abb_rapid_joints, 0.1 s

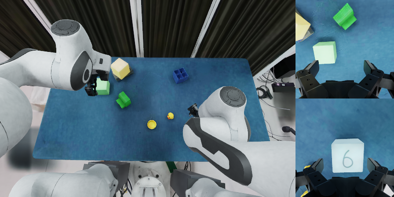R joints 8 -17 6 -171 4 154 12, 308 -181 99, 0 0 -100, -73 -68 0, 85. L joints 5 -18 0 -152 5 134 41, 400 293 199, 0 7 -100, -100 -8 0, 85. Camera 121 26 826, 36 5 -93, 12 -99 -1
T_ROB_R: MoveAbsJ [8.4,-17.5,5.6,-171.0,4.2,153.5,11.6], vmax, fine, tool0;
T_ROB_R: g_MoveTo 84.6;
T_ROB_L: MoveAbsJ [4.8,-18.2,-0.3,-152.1,5.5,134.0,40.9], vmax, fine, tool0;
T_ROB_L: g_MoveTo 85.0;

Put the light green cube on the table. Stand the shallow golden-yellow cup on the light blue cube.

T_ROB_R: MoveAbsJ [11.9,-23.9,9.2,-169.3,6.8,145.4,17.5], vmax, fine, tool0;
T_ROB_R: g_MoveTo 84.5;
T_ROB_L: MoveAbsJ [6.2,-10.4,-0.8,-149.1,8.8,138.3,37.5], vmax, fine, tool0;
